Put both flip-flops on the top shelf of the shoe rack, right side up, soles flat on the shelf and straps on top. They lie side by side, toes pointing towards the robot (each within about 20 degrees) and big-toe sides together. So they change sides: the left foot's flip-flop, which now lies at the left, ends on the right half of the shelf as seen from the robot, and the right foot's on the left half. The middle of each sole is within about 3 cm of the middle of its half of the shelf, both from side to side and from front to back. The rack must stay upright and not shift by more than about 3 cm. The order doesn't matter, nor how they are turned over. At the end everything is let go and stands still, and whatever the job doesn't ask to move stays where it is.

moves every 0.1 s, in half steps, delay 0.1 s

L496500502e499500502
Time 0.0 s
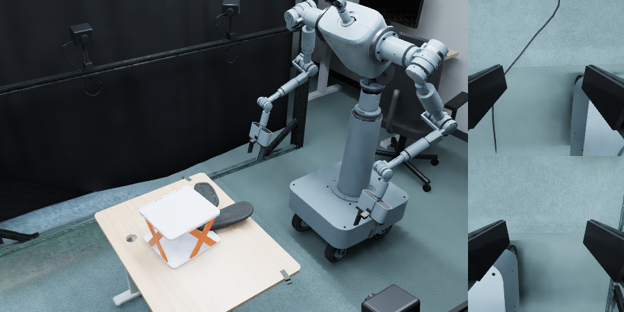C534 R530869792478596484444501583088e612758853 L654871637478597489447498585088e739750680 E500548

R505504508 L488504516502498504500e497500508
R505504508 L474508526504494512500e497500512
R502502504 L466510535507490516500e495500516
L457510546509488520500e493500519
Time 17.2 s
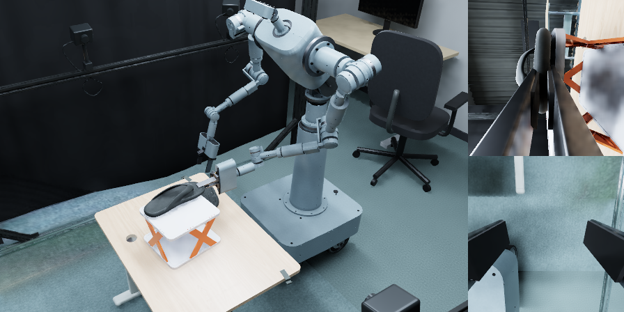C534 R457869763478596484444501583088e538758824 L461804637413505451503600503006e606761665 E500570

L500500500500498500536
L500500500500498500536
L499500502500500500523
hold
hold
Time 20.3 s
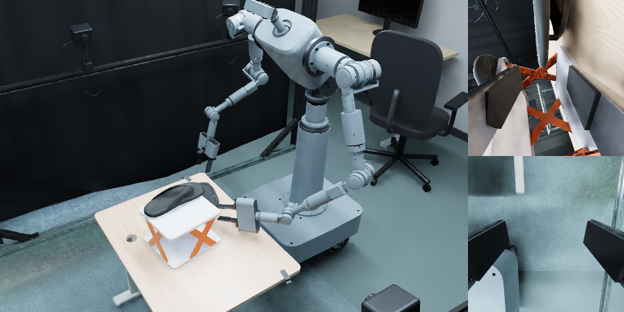C534 R457869763478596484444501583088e538758824 L483830625409519536511596476052e616754584 E500570

hold
L486500508
L473500513502498501500
L453500522e471522543
L437504529502500504500e456526555
L442502525
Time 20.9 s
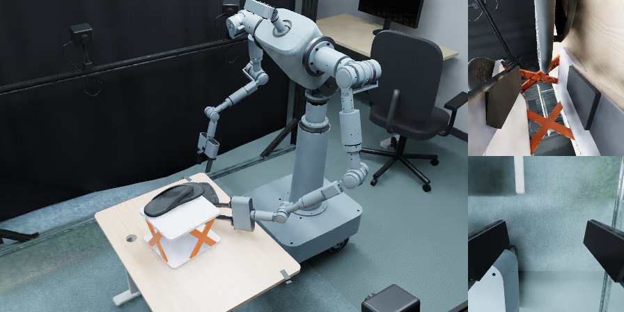C534 R457869763478596484444501583088e538758824 L474831630408517536509597477052e611757589 E500570

L454502521
L465502514
L474502512e483508527
L487500506e496508521
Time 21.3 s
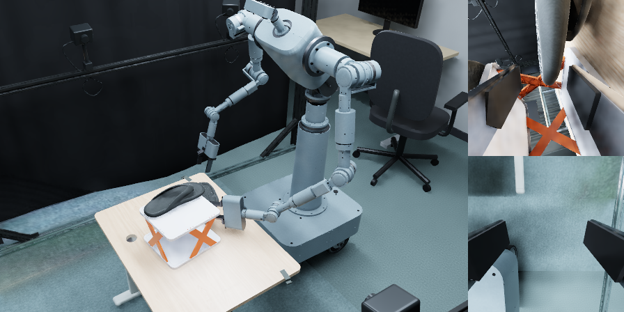C534 R457869763478596484444501583088e538758824 L466832633408517536509597477052e604759595 E500570

L496500502
hold
hold
hold
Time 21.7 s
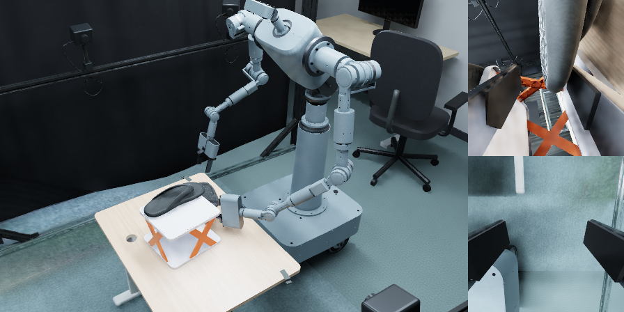C534 R457869763478596484444501583088e538758824 L465831634408516536508597478052e603760597 E500570

hold
L500500500500500500460
L500500500500498500460
L500500500500500500464
L500500500500500500483
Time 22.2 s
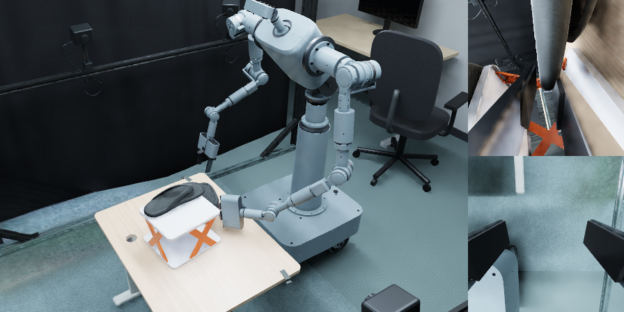C534 R457869763478596484444501583088e538758824 L466831633408516536509597478006e603760598 E500570

L498500499500500500494
L500498500500500500494
L500500500500500500494
L507494500509498496494
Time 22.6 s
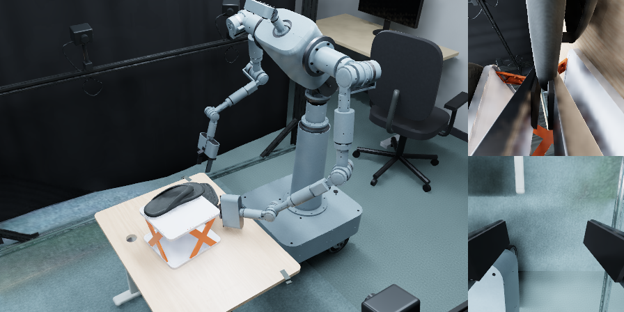C534 R457869763478596484444501583088e538758824 L465831633408516536509597478006e604760597 E500570

L512488500521496492494
L522476502538496488494
L530468505550494484494
L537462505563494478494e551494480
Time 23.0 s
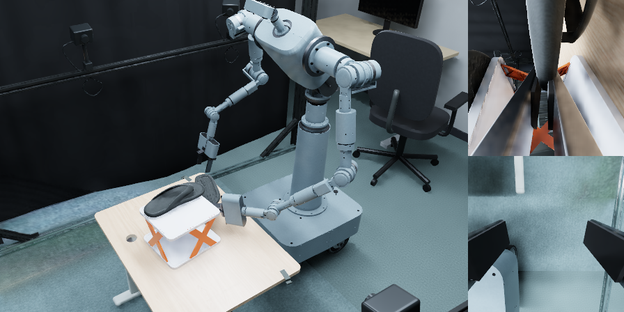C534 R457869763478596484444501583088e538758824 L469828634408515537516599499006e607759594 E500570

L542454505574492476494e555492480
L542454501575492474495
L544456502577494475494
L539456498578494474495e541484472
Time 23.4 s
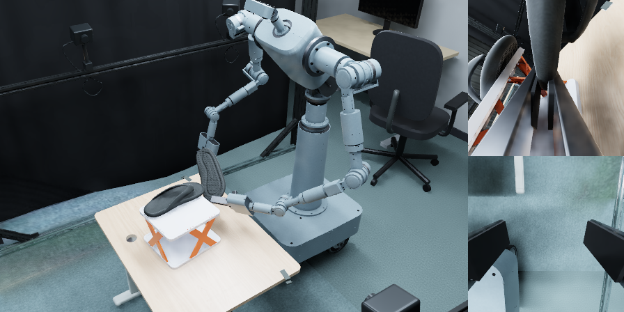C534 R457869763478596484444501583088e538758824 L477819635409511539531580551006e617756588 E500570

L534458498577494471495e542486479
L529460492579494469495
L524462489581494468495
L513466482583494470495e517484477
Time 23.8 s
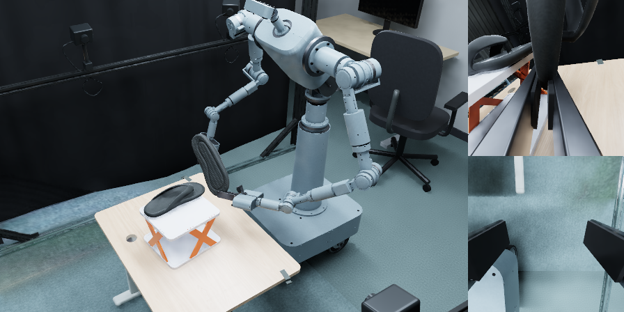C534 R457869763478596484444501583088e538758824 L484810634409507540541528587006e624753582 E500570

L507470478584494468495e516488486
L500474477582492467495
L494472475582492467495
L489476472581494468495
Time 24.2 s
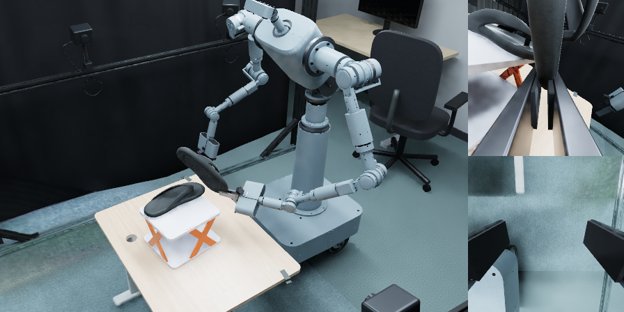C534 R457869763478596484444501583088e538758824 L485804629408504538531452582006e625749576 E500570

L486478470580494470495e496492488
L484482469580494470495e501498498
L484486469580492470495
L484490473574494473495
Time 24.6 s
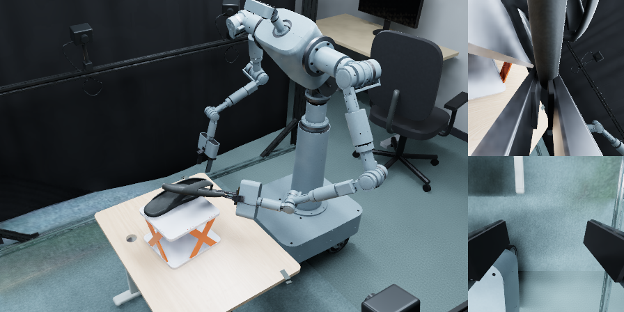C534 R457869763478596484444501583088e539758824 L482800623407503536514411543006e623746573 E500570

L485494474564496477495
L487504483545496485495e500510512
L491512487529498492495e508522529
L497520493518498495495
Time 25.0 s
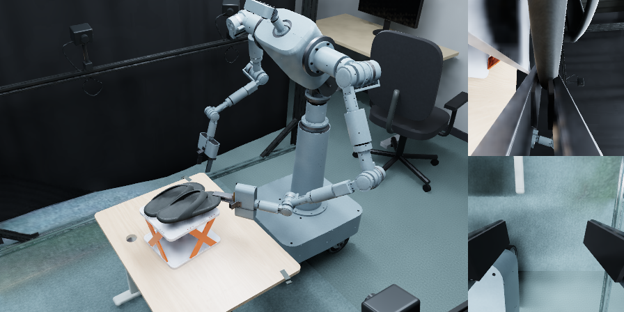C534 R457869763478596484444501583088e539758824 L480801619406502535498400500006e620745571 E500570

L499522497507498497495
L498512499
Le504508509
Le506506509
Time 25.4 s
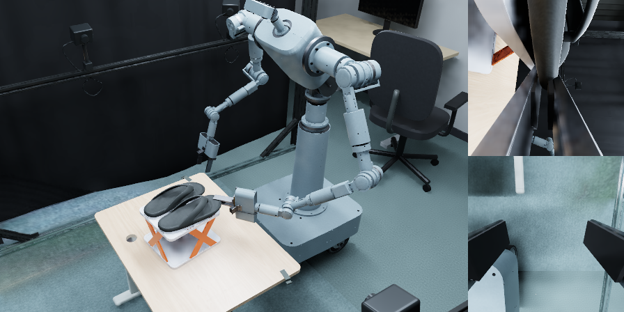C534 R457869763478596484444501583088e539758824 L479804618406502534497400498006e620747574 E500570

hold
hold
hold
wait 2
L500500500500500500537
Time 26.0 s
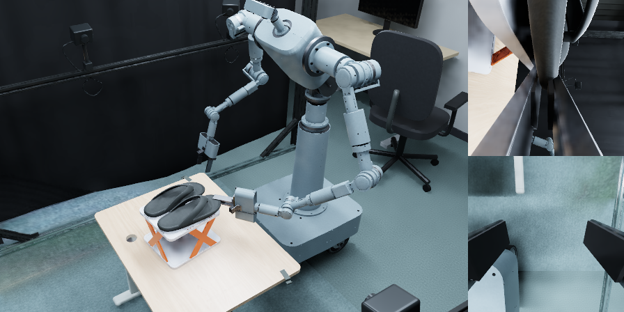C534 R457869763478596484444501583088e539758824 L479804618406502533497400497006e621748575 E500570

L500500500500500500537
L500500500500500500523
hold
hold
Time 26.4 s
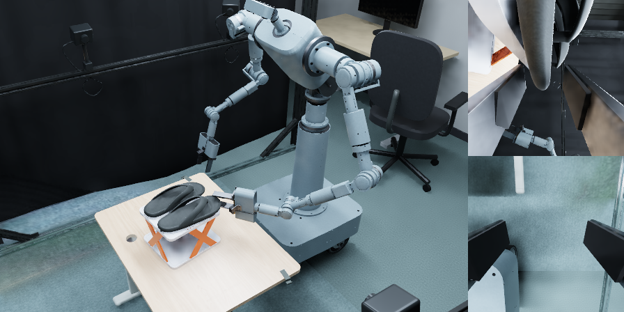C534 R457869763478596484444501583088e539758824 L479804618406502534497400498043e621748575 E500570

hold
hold
L514500504500500500510
L528500508500500500510
L551502516
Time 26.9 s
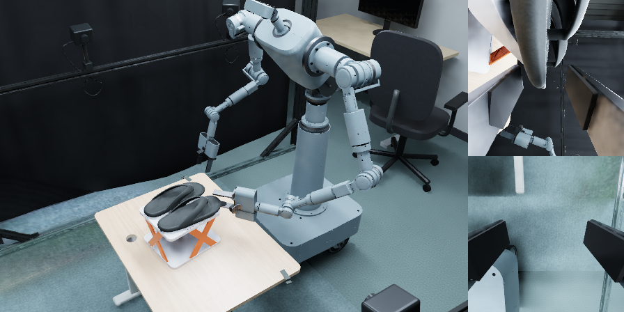C534 R457869763478596484444501583088e539758824 L480803619406501534498400497051e623748575 E500570

L569502522e574506525
L576504522e581506532
L578504523
L559504518
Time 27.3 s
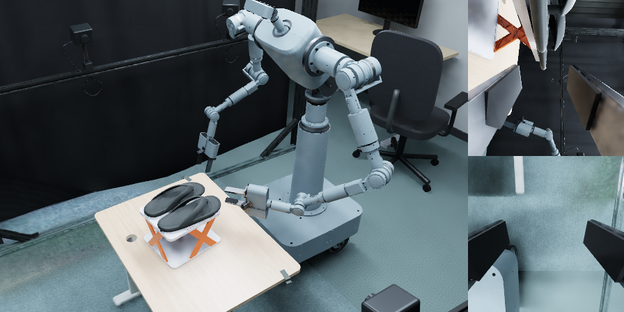C534 R457869763478596484444501583088e539758824 L494803623406501534498400497053e635749579 E500570

L542504512
L520502506
L504500500e511502509
Le506504509
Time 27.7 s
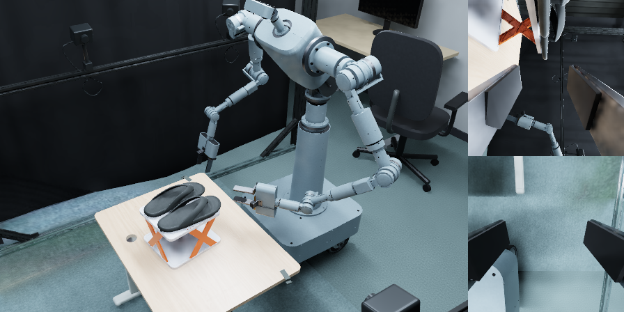C534 R457869763478596484444501583088e538758824 L501803625406501534498400497053e641747580 E500570

hold
hold
hold
hold
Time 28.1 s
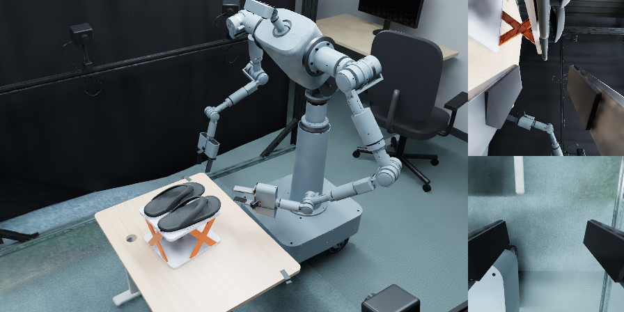C534 R457869763478596484444501583088e538758824 L501803625406501534498400498053e642747580 E500570

hold
hold
hold
hold
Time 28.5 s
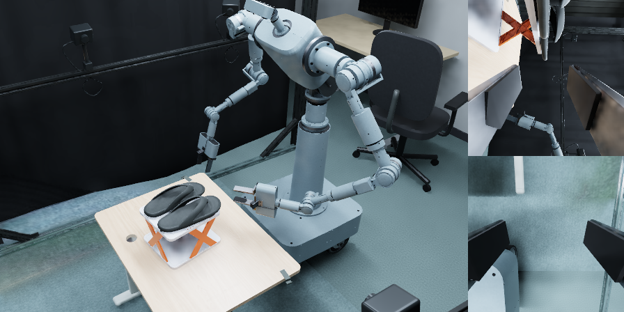C534 R457869763478596484444501583088e538758824 L501803625406501534498400498053e642747580 E500570

hold
hold
hold
hold
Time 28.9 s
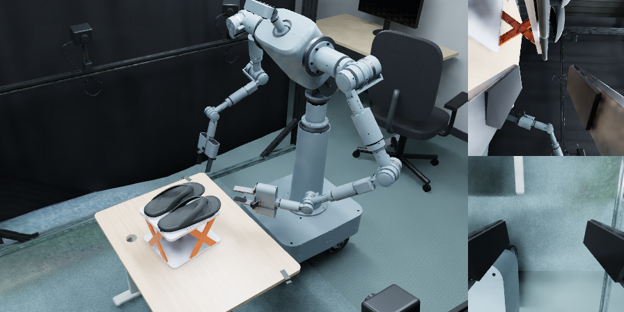C534 R457869763478596484444501583088e538758824 L501803625406501534498400498053e642747580 E500570

hold
hold
hold
hold
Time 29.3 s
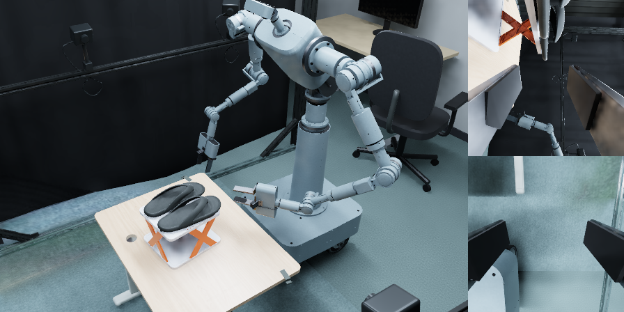C534 R457869763478596484444501583088e538758824 L501803625406501534498400498053e642747580 E500570

done
